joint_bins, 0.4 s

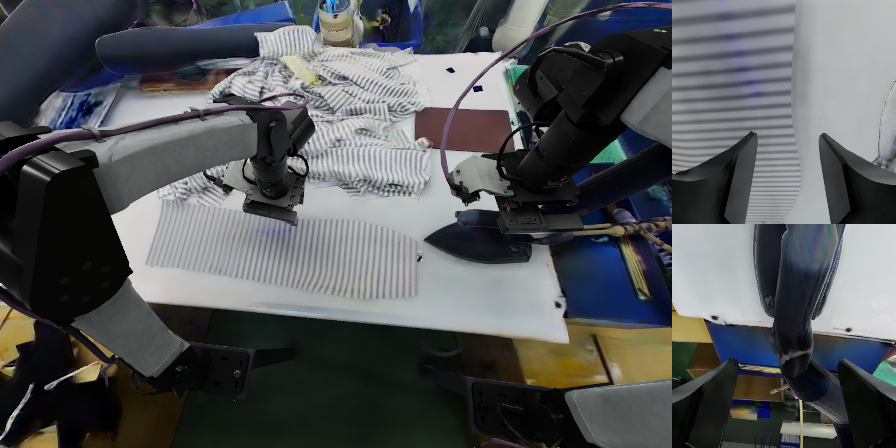R joints 13 101 89 -81 0 -83, 305 -265 150, -6 -2 -100, 99 11 -6, 83. L joints -23 112 80 -63 -9 -108, 323 159 48, 0 18 -98, 100 -8 -2, 51. Camera 72 2 566, 40 11 -91, 11 -99 -7

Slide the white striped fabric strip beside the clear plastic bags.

128 126 107 147 128 128 240 128 131 123 135 128 128 148
